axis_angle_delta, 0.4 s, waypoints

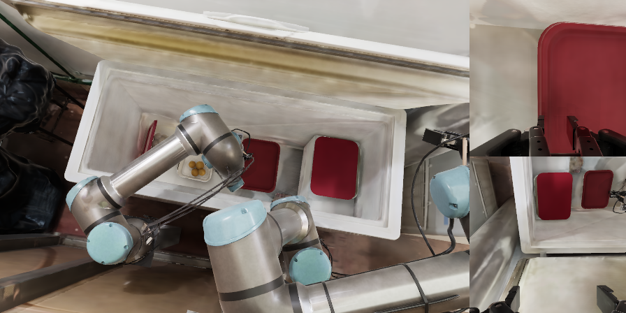R 360 -533 1048, 47 -2 -88, 6 100 0, 87. L 435 -57 154, -6 -18 -98, -4 -98 18, 30. Camera 98 -61 1748, 21 3 -98, 12 -99 0

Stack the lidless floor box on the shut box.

left position: 1.0 19.1 -2.0; rotation: -0.15 0.00 -0.99 1.5; gripper: 3.0
